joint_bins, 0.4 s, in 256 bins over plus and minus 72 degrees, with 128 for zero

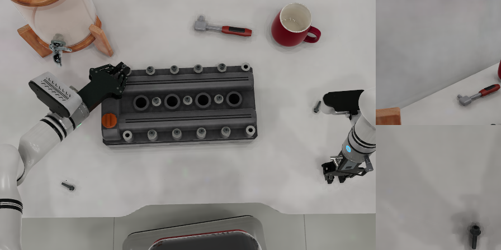R joints 21 93 -104 -74 -130 -102 195, 186 -338 40, -34 0 -94, -1 -100 0, 22. L joints -16 -113 87 54 79 45 -83, 473 129 117, 66 -63 -40, -69 -72 0, 12. Camera 160 12 972, 20 -2 -98, -10 -99 0

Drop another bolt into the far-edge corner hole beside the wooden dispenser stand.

134 130 128 139 128 132 124 94 128 128 128 127 127 128 129 0
